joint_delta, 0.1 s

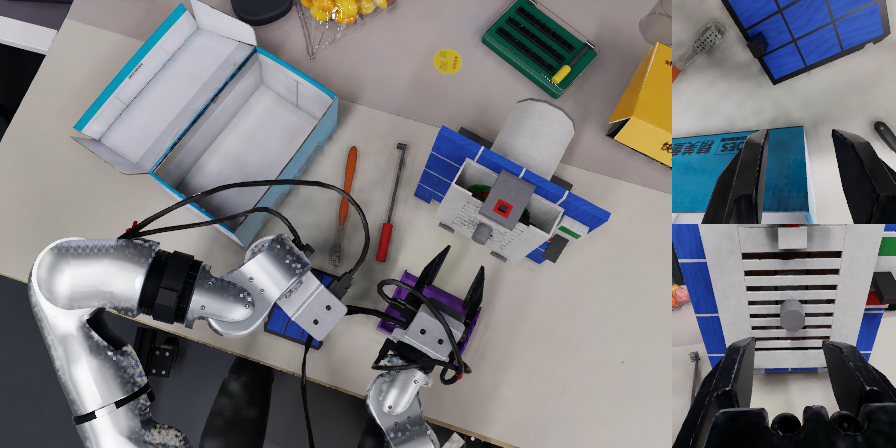R joints -16 -6 33 -40 13 43 -53, 330 -70 130, 99 -13 0, -13 -99 1, 42. L joints -104 66 -89 -39 -9 58 -81, 249 137 90, 15 15 -98, -91 40 -8, 36. Camera 140 12 807, 25 11 -96, 39 -92 0

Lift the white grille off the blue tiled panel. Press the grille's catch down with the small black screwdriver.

R500500500500500500500501 L422486395491527417517500
